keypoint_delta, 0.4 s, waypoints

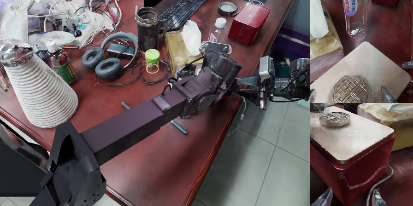R 266 533 426, -91 29 29, 30 1 95, 41. L 157 469 419, 23 54 81, 96 1 -29, 65. Camera 587, 0 83 56, 100 0 0

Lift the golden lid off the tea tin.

R492506503502499505499498496 L504518504496498502505499500
